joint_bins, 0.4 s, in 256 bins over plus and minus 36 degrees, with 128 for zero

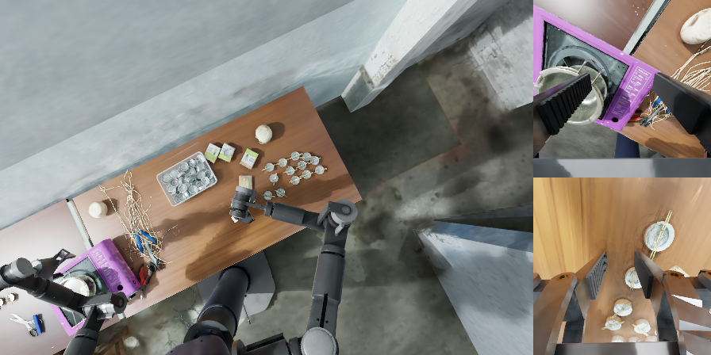R joints -30 59 17 -92 65 92 -50, 420 -278 39, -2 -1 -100, 96 29 -2, 37. L joints -130 -104 89 -104 24 145 -31, 455 431 203, -4 4 -100, 67 -74 -6, 74. Camera 436 -383 1431, 7 -2 -100, -33 -94 0

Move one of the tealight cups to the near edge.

139 121 121 142 138 117 81 120 128 128 128 128 128 128 128 253
